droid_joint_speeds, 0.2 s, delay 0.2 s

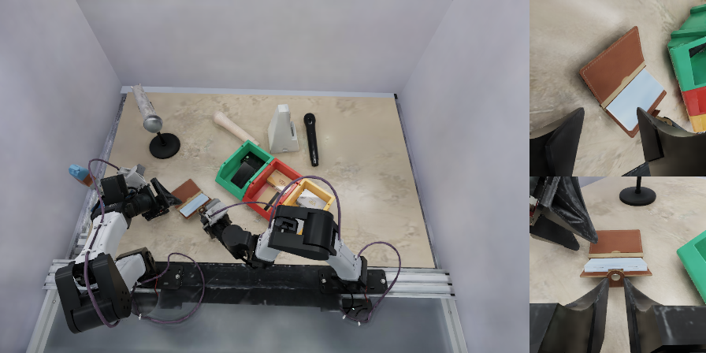R joints 77 121 45 73 34 2, 188 154 65, 71 70 -6, 70 -71 -1, 19. L joints 19 57 21 -21 34 -17, 219 269 47, 61 -39 -69, 20 -77 61, 63. Camera -164 -41 950, 48 1 -88, 2 -100 1

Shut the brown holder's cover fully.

[0.00, 0.20, 0.01, 0.22, 0.02, -0.03, 0.94, 0.00, 0.00, 0.00, 0.00, 0.00, 0.00, 0.28]
